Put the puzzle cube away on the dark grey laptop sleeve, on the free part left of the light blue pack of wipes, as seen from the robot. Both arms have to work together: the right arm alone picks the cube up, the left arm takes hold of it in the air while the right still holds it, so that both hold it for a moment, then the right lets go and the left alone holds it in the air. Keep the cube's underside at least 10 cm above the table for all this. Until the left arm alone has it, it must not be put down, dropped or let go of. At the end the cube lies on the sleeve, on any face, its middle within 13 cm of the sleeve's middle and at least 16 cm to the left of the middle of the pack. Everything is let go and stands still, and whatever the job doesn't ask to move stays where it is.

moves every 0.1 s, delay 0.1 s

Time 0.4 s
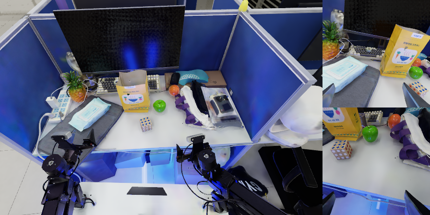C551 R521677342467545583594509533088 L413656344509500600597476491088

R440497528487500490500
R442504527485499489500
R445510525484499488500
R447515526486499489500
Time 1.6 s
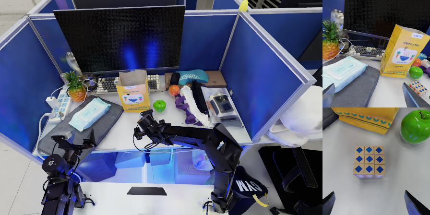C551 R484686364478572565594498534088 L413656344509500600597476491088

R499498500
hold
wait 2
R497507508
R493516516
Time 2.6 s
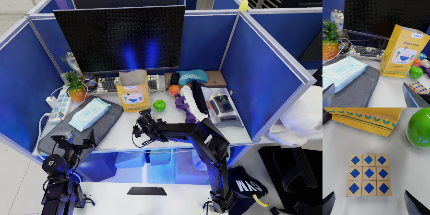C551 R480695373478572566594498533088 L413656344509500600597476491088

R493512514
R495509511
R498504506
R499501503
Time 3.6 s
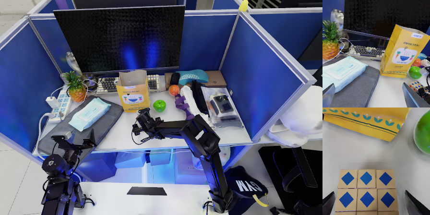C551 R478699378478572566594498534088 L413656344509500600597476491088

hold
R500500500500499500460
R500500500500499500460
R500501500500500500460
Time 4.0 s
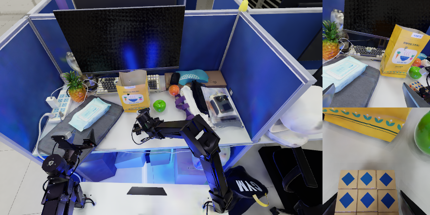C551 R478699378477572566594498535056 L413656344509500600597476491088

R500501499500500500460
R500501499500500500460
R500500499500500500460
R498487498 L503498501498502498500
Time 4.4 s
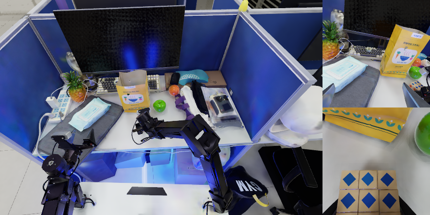C551 R478699378477572566594498535056 L413657344509500600597476491088

R496474497 L507497502495503497500
R488458492503493503490 L511494503492505495500
R481448490508487508490 L513493504490506493500
R479456489510480510490 L514493504488507492500
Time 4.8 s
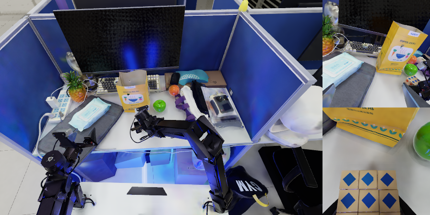C551 R475688375470569565591500541056 L416655346515509599595469489088

R480466490511477510490 L516493504488508492500
R481471491512476511490 L517493503488508492500
R481469492513476512490 L516494503488508492500
R480467492514476513490 L516493503488508492500
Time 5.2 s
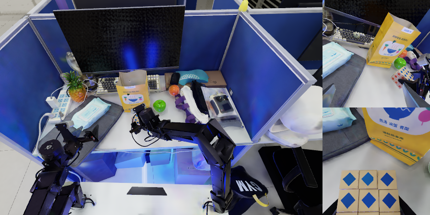C551 R468679371441555560573504568056 L423652347527524593589457485088

R480467491514475513490 L517493503488508492500
R479467490514475513490 L517493503487508492500
R480466489514475513490 L517494503487508492500
R480467488514475512490 L517494503488508492500
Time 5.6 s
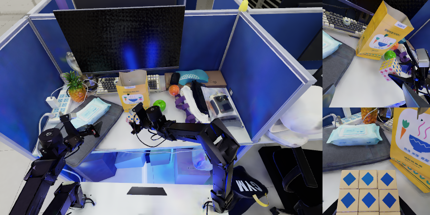C551 R463671369421539548553502585056 L428650349537534586584448485088

R481470487514475512490 L517493503488509492500
R481471487513474512490 L517492503488509492500
R482470487513474512490 L517492502488508491500
R483469486513474512490 L517493501487508491500
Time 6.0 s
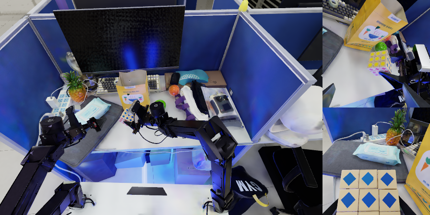C551 R456663365406523526525494597056 L434647350549543576576437486088

R483471485513475512490 L517492501487508492500
R486475486511479511490 L515494501490507493500
R490479488510483509490 L512495500492506494500
R495485493506490505490 L507497499495504497500
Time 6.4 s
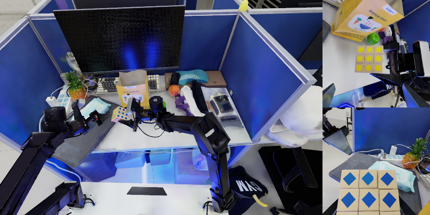C551 R450656362400509502501483599056 L439646352559548565570429489088

R499491496504495503490 L504498498498502499500
R500494499502498501490 L502499498
R500495499 L501498499
R500496499
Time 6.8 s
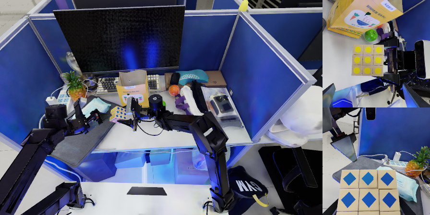C551 R450654361400508499498481598056 L440645351560549563569428490088

R500496499
R500496499
R500497500
hold
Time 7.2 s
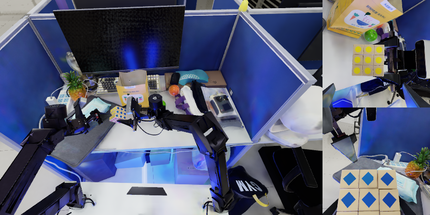C551 R450654361400507498497480598056 L440645351560549563569428490088

hold
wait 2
L506506507
L511511514
L513516522
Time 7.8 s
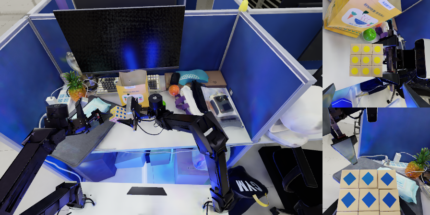C551 R450653361400507498497480598056 L443647353562549562568428489088

L514517525
L513515523
L512512520
L508508516
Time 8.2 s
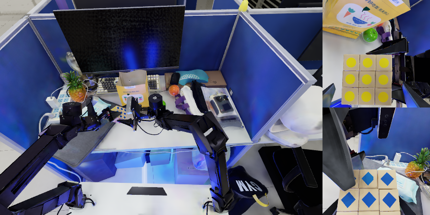C551 R450653361400507498497480598056 L449653361561549561569428489088

L505506512
L501503507
L499502504
L498502502
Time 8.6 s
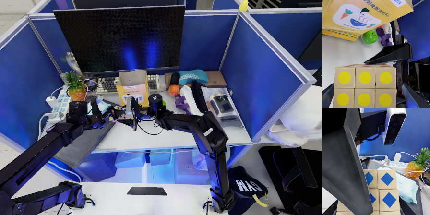C551 R450653361400507498497480598056 L451654363561549562569428489088

L498502502
L498502502
L498501502
hold
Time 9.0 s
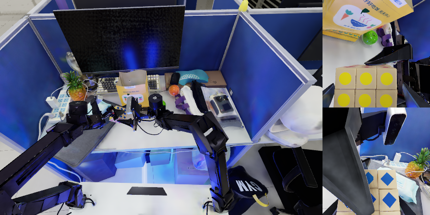C551 R450653361400507498497480598056 L450654363561549563569428489088

hold
hold
hold
L500501500500500500460
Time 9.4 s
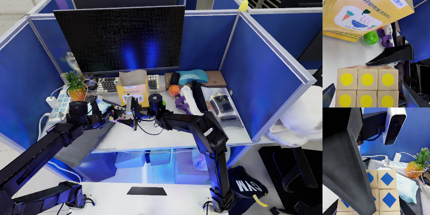C551 R450653361400507498497480598056 L450654363560549563569428489088

L500500500500500500460
L500500500500500500460
L500500500500500500460
L500500500500500500460
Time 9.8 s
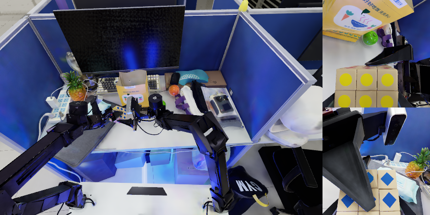C551 R450653361400507498497480598056 L451654363561549563569428489056

L500500500500500500460
hold
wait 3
R500500500500500501532
R500500500500500501532
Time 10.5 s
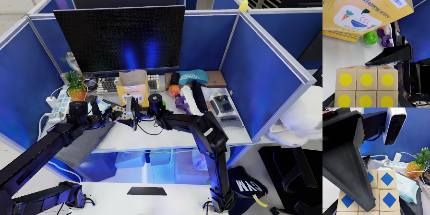C551 R450653361400507498497480598061 L450655363561549563569428489056

R500500500500500500526
R500504499498500499507
R500504499
R500502499
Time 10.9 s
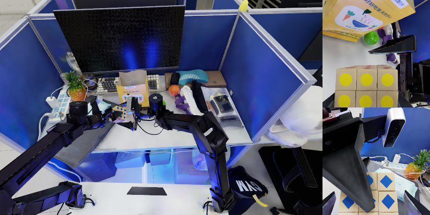C551 R450653361400506498497479598087 L450655363560549563569429490056

R500502499
R508501500 L487499497
R516501501 L474500494
R527498501 L456500492500501502490
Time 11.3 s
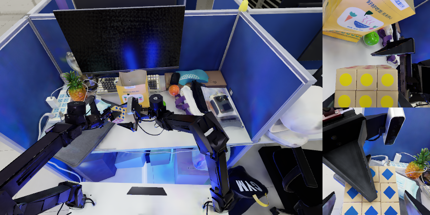C551 R453654361400507498497481598087 L443655363559549564569428491056

R535496503 L446501491499502503490
R537496502 L440500493497501508490
R537497501 L441500495496502513490
R530498500 L441503496494502518490
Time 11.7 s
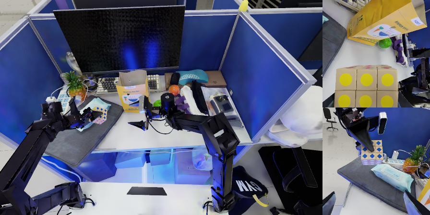C551 R466652362400507499498482598087 L421654363553556564575434495056

R523497500 L442506497493501521490
R512499499 L440508500492500523490
R505500499 L438509502492499524490
L438511503491499523490
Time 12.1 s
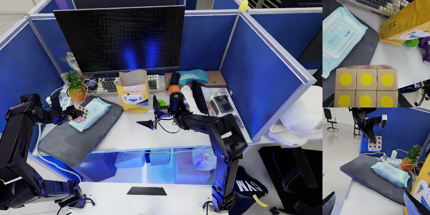C551 R472652362400506499497481598087 L397656365533573560590457502056

L438512504491499523490
L439517505491499523490
L439521507492498523490
L443529509493499519490
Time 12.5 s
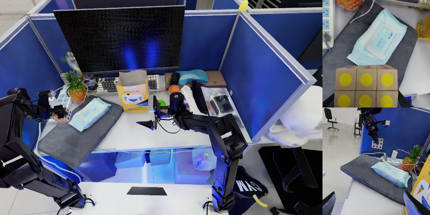C551 R472652362400506498497481598087 L374663368509585552599485507056

L446535510495499516490
L459545509497500510490
L470552508499500506490
L485550506500501503490
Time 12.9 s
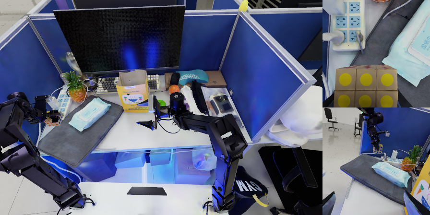C551 R472652362400506498497480598087 L358680372497588548600498509056

L492542504
L496529504
L498522503
L499514502
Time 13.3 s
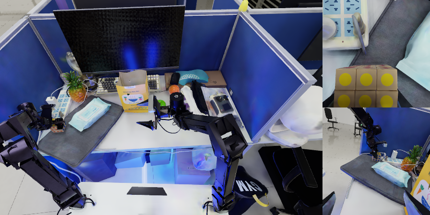C551 R472652362400506498497480598087 L356694372496587548600500509056

L500510501
L500505500
L500503499
L501503498
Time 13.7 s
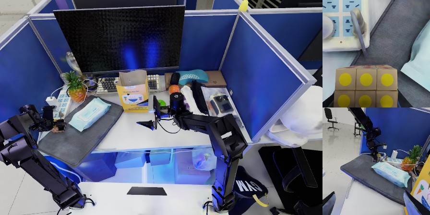C551 R472652362400506498497480598087 L355696373495587549600500509056

L502503498
L502503498
L501502498
L501502498
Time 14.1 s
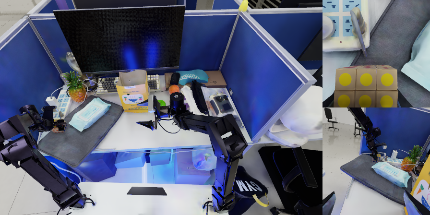C551 R472652362400506498497480598087 L356696373495587549600501508056

L501502498
L501502498
L501502498
L501501498
L500501499
hold
L501501501
L502501503
L502500502
L502500502
L502500502
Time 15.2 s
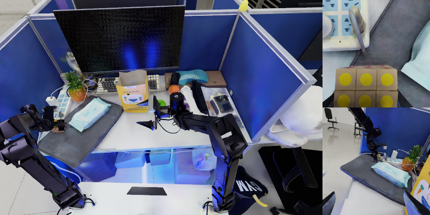C551 R472652362400506498497480598087 L356696373495587548600501508056

L501500502
L501500502
L502500502
L501500502
L501500502
L501500502
L501500502
hold
L501500501
L501500501
L501499501500500500524
L501499501500500500524
L501499501500500500519
